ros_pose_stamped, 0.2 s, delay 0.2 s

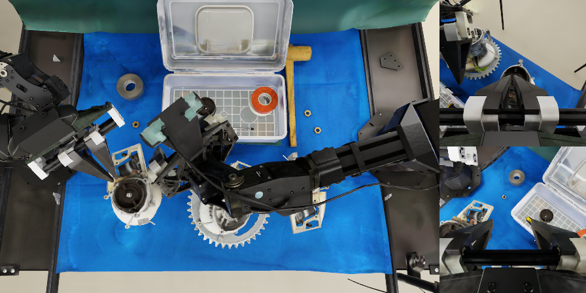R -34 90 265, 52 49 -70, 66 -75 -3, 62. L -99 202 285, -65 -47 -59, -60 80 1, 0. Camera -156 9 784, 21 0 -98, 0 -100 0
right_pose: {position: {x: -0.0344, y: 0.0899, z: 0.2651}, orientation: {x: -0.864, y: -0.322, z: -0.356, w: 0.150}}
right_gripper: {position: 0.0619}
left_pose: {position: {x: -0.0989, y: 0.2018, z: 0.2849}, orientation: {x: 0.284, y: -0.847, z: 0.136, w: 0.429}}
left_gripper: {position: 0.0000}

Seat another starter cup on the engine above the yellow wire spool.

right_pose: {position: {x: 0.0091, y: 0.0769, z: 0.2393}, orientation: {x: -0.893, y: -0.315, z: -0.297, w: 0.122}}
right_gripper: {position: 0.0628}
left_pose: {position: {x: -0.1043, y: 0.1948, z: 0.2989}, orientation: {x: 0.269, y: -0.809, z: 0.169, w: 0.494}}
